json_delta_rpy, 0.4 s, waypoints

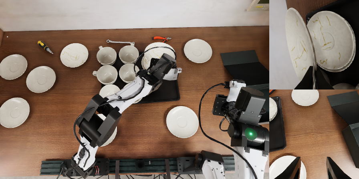R 242 -305 241, 65 -15 -75, -18 -98 4, 35. L 450 -83 129, 70 -16 -69, -68 11 -72, 4. Camera 31 24 920, 35 1 -94, -2 -100 -1

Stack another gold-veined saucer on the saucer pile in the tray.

{"right": {"position": {"x": -0.5, "y": 0.0, "z": -1.0}, "rotation": {"roll": 0.1, "pitch": 0.4, "yaw": 0.3}, "grip": 0.38}, "left": {"position": {"x": 0.0, "y": 0.0, "z": -36.0}, "rotation": {"roll": 2.0, "pitch": 2.3, "yaw": -0.4}, "grip": 0.00}}
